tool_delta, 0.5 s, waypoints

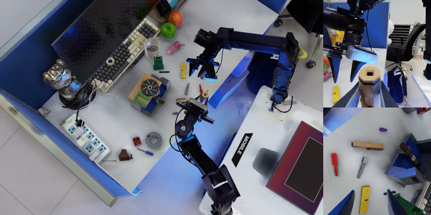R 151 1206 496, -41 82 -41, -87 -48 -8, 44. L 174 1125 360, 51 0 86, 86 -1 -51, 26. Camera 1332, 0 96 27, 100 0 0

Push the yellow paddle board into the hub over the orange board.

R421495561551487530501 L500500500500500500486
